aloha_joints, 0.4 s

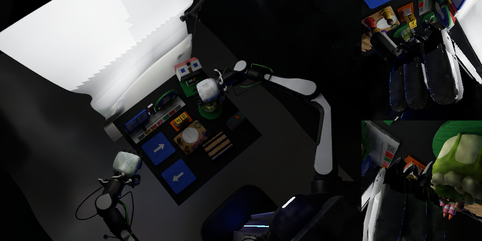R joints -29 -74 104 -84 53 8, 482 -170 35, -47 31 -82, -55 -84 0, 58, tips 39 113 69, 42 30 76, 23 74 5, 38 72 -9, 49 71 -26. L joints 11 -47 91 102 -59 -30, 440 271 160, -48 -39 -78, 63 -78 1, 18, tips 34 -95 73, 35 -49 74, 17 -76 7, 31 -76 -4, 42 -79 -24. Camera 215 248 1392, 21 -19 -96, -68 -74 0
[0.193, -0.814, 1.591, 1.782, -1.027, -0.516, 0.19, 0.034, -0.095, 0.073, 0.035, -0.049, 0.074, 0.017, -0.076, 0.007, 0.031, -0.076, -0.004, 0.042, -0.079, -0.024, -0.511, -1.291, 1.822, -1.471, 0.932, 0.131, 0.61, 0.039, 0.113, 0.069, 0.042, 0.030, 0.076, 0.023, 0.074, 0.005, 0.038, 0.072, -0.009, 0.049, 0.071, -0.026]

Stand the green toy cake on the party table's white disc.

[0.193, -0.814, 1.591, 1.782, -1.027, -0.516, 0.23, 0.034, -0.095, 0.073, 0.035, -0.050, 0.074, 0.017, -0.076, 0.007, 0.031, -0.076, -0.004, 0.042, -0.079, -0.024, -0.438, -1.273, 1.763, -1.569, 0.932, 0.193, 0.53, 0.039, 0.113, 0.069, 0.042, 0.030, 0.076, 0.023, 0.074, 0.005, 0.038, 0.072, -0.009, 0.049, 0.071, -0.026]
